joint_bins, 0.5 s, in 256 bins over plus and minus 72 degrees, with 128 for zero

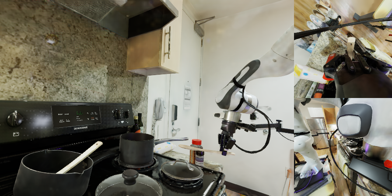R joints -6 1 -47 -133 17 135 -90, 339 -389 43, 16 9 -98, -45 90 0, 24. Camera 349 513 295, 45 -89 2, -89 -45 5

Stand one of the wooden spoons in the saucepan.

128 114 131 135 110 109 119 1
